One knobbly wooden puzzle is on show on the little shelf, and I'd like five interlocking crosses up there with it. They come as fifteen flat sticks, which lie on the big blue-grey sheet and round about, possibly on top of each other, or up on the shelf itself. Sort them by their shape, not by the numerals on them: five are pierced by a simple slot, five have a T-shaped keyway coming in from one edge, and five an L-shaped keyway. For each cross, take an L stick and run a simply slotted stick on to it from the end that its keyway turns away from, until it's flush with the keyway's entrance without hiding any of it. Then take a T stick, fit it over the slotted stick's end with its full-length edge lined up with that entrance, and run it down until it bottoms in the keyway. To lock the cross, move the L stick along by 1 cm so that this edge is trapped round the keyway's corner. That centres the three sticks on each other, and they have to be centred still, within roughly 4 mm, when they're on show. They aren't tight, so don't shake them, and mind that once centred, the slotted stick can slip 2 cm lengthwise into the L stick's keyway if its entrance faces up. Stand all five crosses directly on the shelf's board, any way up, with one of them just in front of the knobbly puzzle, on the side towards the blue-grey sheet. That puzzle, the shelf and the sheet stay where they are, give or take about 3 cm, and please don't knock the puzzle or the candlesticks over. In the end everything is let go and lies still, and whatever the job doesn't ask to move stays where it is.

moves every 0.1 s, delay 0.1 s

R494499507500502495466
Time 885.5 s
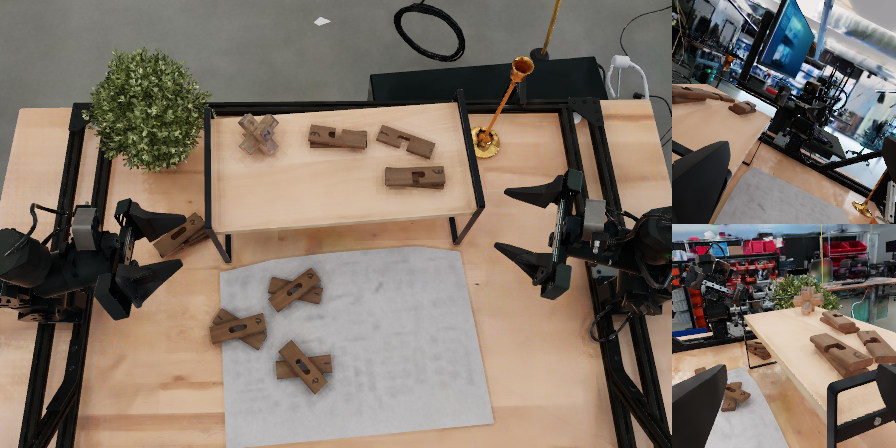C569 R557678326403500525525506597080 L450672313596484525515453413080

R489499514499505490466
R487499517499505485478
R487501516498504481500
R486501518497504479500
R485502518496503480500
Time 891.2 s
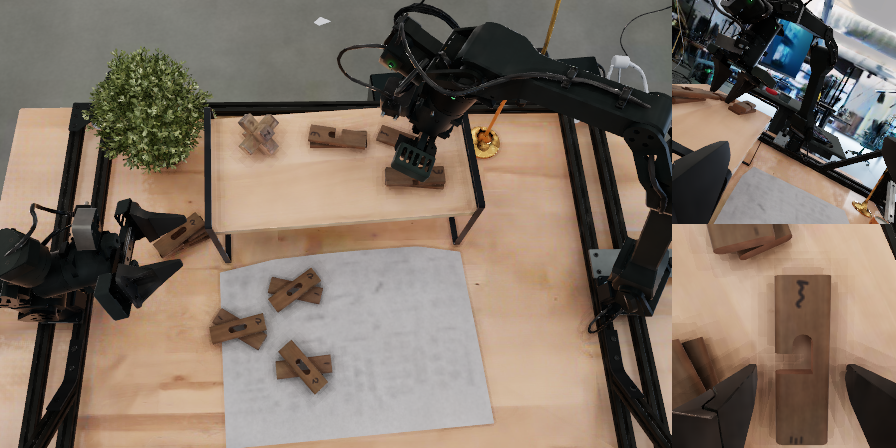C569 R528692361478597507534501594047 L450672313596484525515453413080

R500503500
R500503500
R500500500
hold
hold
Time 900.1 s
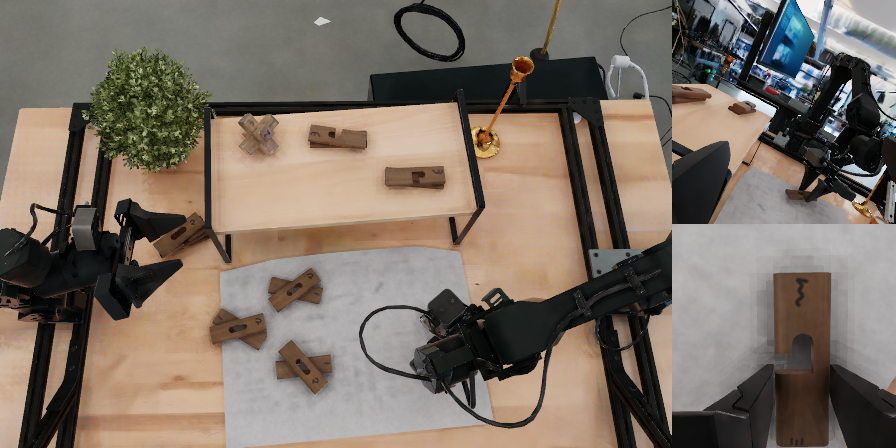C569 R547727292486597519575498566028 L450672313596484525515453413080

R501504500
R500504500
R500505500
R500505500
R500504500
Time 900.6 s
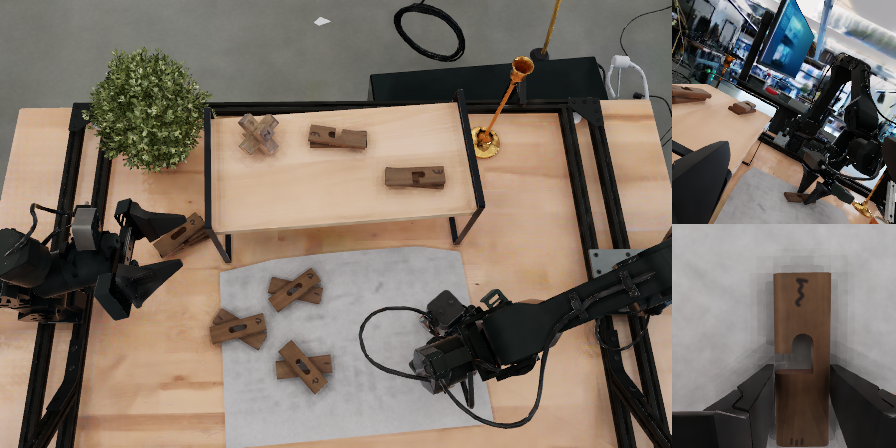C569 R547728292486597519575498566028 L450672313596484525515453413080

R500500500
R500500500
R500500500
hold
R500500500500500500519
R500500500500500500519
R501501500500500500517
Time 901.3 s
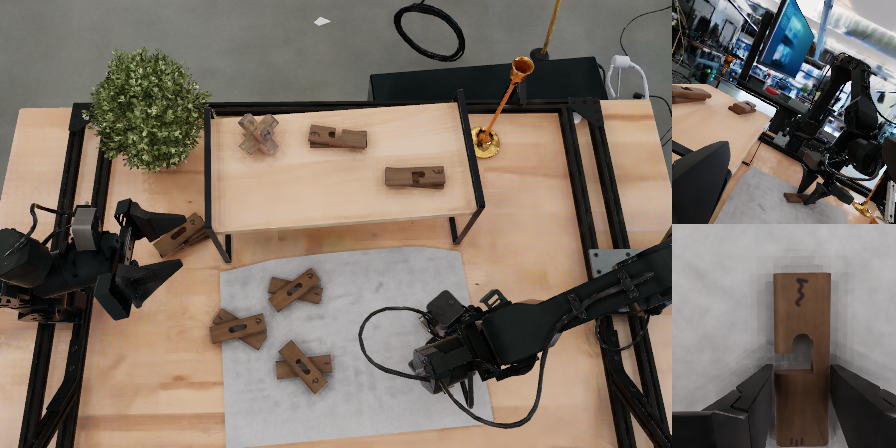C569 R547729292486597519575498566036 L450672313596484525515453413080

hold
hold
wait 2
R500489500
R500478500
R494467509500504501500
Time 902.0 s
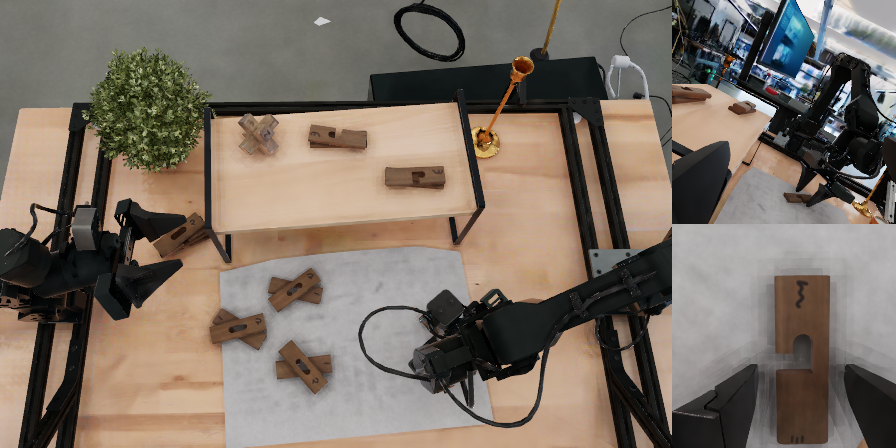C569 R547726292486597519575498566045 L450672313596484525515453413080

R490463518500508501500
R485458526498512503500
R483456530496513504500
R481456533495512506500
R480457533494510506500
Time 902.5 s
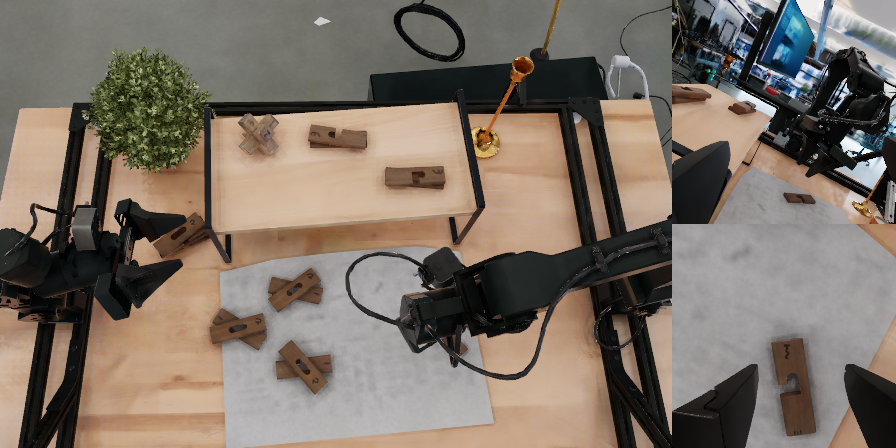C569 R540707302486597518585503552045 L450672313596484525515453413080

R478459536496499504500
R477461538498488503500
R476465539500482503500
R476467540502481504500
R478474535503482504500
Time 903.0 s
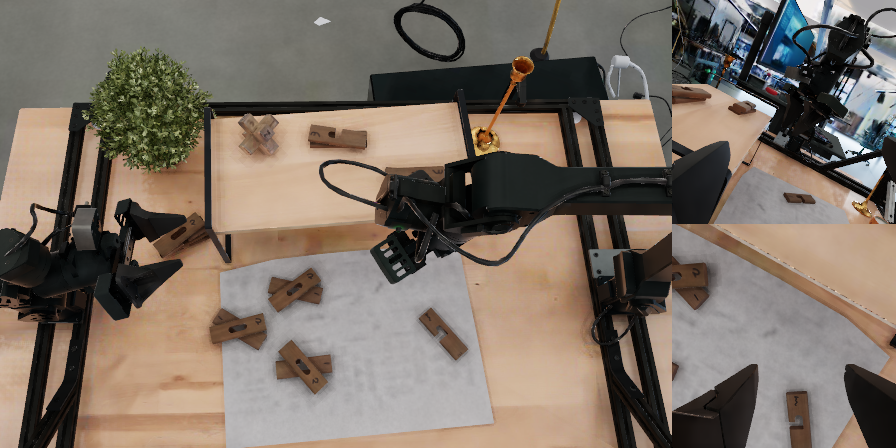C569 R528688320478597510578511561045 L450672313596484525515453413080

R481480531503484504500
R484485524502487503500
R485487526503487503500
R483488528504485504500
R487490522504488504500
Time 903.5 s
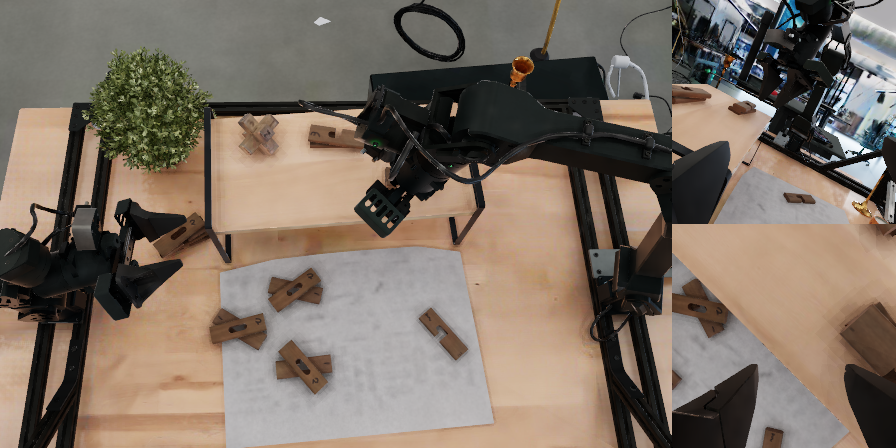C569 R518680335470595507559513580045 L450672313596484525515453413080

R486492523505487504500
R484493527506485504500
R489495521504489503500
R489497519505488503500
R486499523506486504500
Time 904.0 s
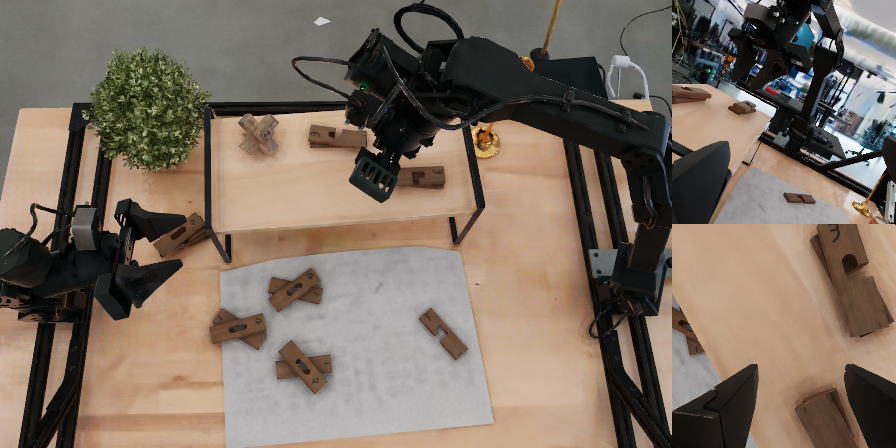C569 R511677346463593506539510591045 L450672313596484525515453413080

R490499519505489503500
R492501515505491502500
R491502515505491502500
R491503516505490502500
R494502513504493501500
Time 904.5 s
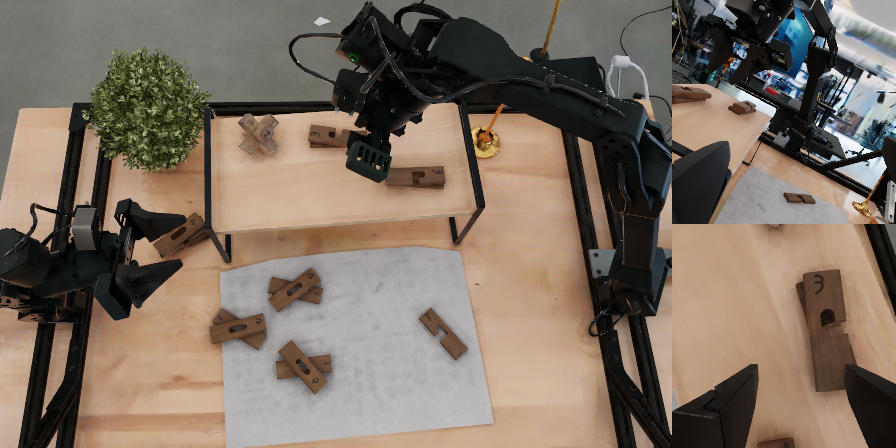C569 R505679355458590506520504598045 L450672313596484525515453413080

R495502509502496501500
R496502508
R497502507
R497501505
R497501504
